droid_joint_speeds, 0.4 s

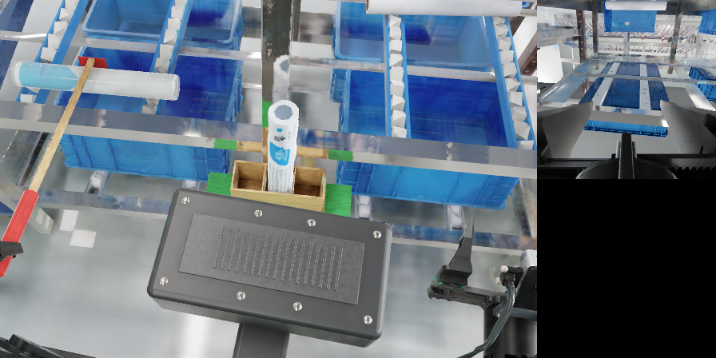R joints 1 3 -1 0 1 -3, 247 -257 185, 100 -1 -7, 1 100 -4, 86. L joints 76 96 44 -67 43 58, 152 365 63, 57 -54 -62, -23 63 -75, 21. Camera 6 -24 767, 41 8 -91, 19 -98 0

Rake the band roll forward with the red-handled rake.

[0.00, 0.00, 0.00, 0.00, 0.00, 0.00, 0.00, 0.39, -0.08, -0.06, -0.27, -0.21, 0.40, 1.00]
